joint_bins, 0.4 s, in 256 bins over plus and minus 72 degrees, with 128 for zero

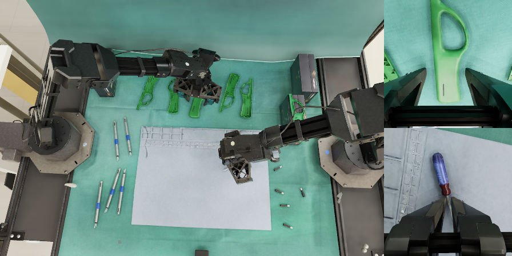R joints 7 24 14 -2 71 174, -35 -119 21, 8 -32 -94, -97 -23 -1, 5. L joints 23 32 -1 0 60 -55, 177 33 13, 0 1 -100, -22 -98 -1, 50. Camera -236 27 890, 33 2 -94, 5 -100 0

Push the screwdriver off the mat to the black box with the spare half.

127 124 135 128 126 127 19 128 128 128 128 128 128 193
